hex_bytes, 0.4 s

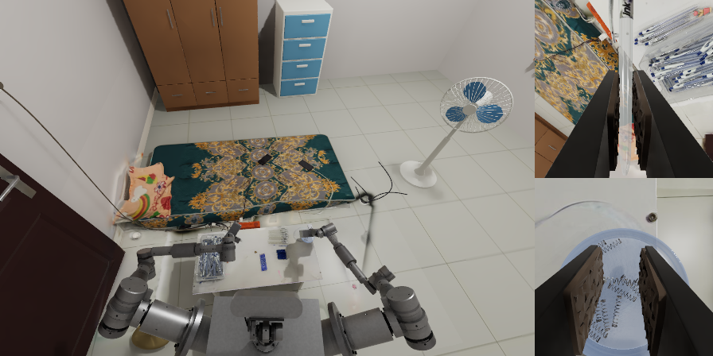R 296 1457 672, -4 90 44, 99 0 11, 20. L -186 1192 532, -11 88 46, -51 35 -79, 7. Camera 1498, 1 79 62, 100 -1 0

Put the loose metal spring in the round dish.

7FE804831800800800C3E800800800800800800F3A
